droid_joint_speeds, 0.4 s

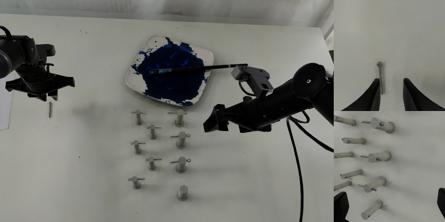R joints 3 88 -59 33 60 -16, 283 -141 153, 8 48 -87, 22 -86 -46, 99. L joints 1 119 -80 0 51 -8, 414 322 58, 11 5 -99, 14 -99 -4, 23. Camera 4 0 716, 49 -1 -87, 2 -100 2

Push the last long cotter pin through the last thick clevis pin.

[0.00, 0.00, 0.00, 0.00, 0.00, 0.00, 0.00, 0.07, 0.11, -0.05, -0.04, -0.02, 0.03, 0.77]
